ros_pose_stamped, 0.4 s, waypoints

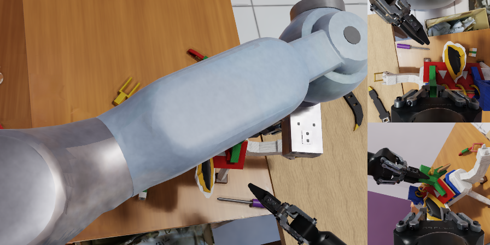R 417 -12 200, 72 63 -30, -2 -41 -91, 27. L 510 4 213, 4 1 -100, 6 100 2, 14. Camera 294 213 872, 34 -16 -93, -6 -99 14
right_pose: {position: {x: 0.4174, y: -0.0121, z: 0.2004}, orientation: {x: -0.774, y: 0.222, z: -0.322, w: 0.498}}
right_gripper: {position: 0.0267}
left_pose: {position: {x: 0.5095, y: 0.0042, z: 0.2134}, orientation: {x: 0.032, y: 0.999, z: 0.008, w: 0.019}}
left_gripper: {position: 0.0139}

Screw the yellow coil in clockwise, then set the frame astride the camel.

right_pose: {position: {x: 0.4173, y: -0.0119, z: 0.2004}, orientation: {x: -0.774, y: 0.222, z: -0.322, w: 0.498}}
right_gripper: {position: 0.0273}
left_pose: {position: {x: 0.5093, y: 0.0025, z: 0.2055}, orientation: {x: 0.036, y: 0.999, z: 0.015, w: 0.018}}
left_gripper: {position: 0.0000}
